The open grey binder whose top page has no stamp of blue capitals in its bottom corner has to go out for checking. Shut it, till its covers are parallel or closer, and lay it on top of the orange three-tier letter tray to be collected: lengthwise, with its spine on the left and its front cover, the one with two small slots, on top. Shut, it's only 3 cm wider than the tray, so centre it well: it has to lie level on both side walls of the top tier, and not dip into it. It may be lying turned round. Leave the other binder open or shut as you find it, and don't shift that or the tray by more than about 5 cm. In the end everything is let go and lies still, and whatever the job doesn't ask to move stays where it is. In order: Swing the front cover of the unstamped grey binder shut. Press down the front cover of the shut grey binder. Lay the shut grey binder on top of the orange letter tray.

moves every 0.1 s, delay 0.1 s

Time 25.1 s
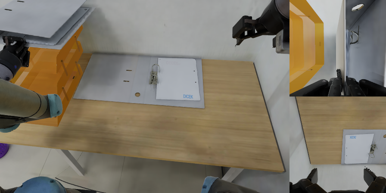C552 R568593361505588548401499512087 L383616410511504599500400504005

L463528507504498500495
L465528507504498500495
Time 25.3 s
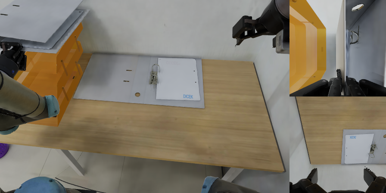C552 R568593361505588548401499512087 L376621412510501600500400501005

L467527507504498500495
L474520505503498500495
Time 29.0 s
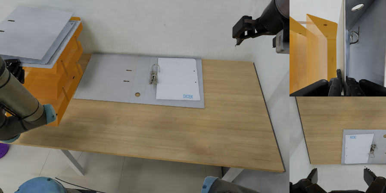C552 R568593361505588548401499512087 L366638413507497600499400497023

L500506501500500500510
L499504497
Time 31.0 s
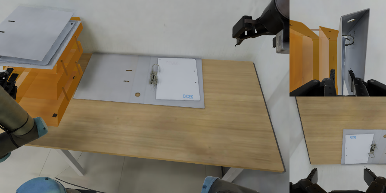C552 R568593361505588548401499512087 L363639395507497600499400497028

hold
hold
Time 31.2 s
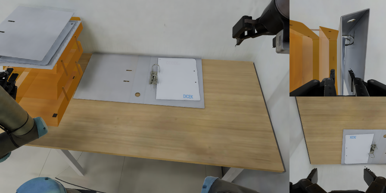C552 R568593361505588548401499512087 L363639395507497600499400497028

hold
hold
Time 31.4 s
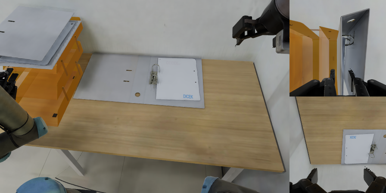C552 R568593361505588548401499512087 L363639395507497600499400497028

hold
hold
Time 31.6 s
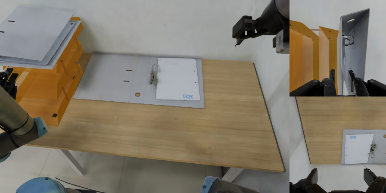C552 R568593361505588548401499512087 L363639395507497600499400497028

done
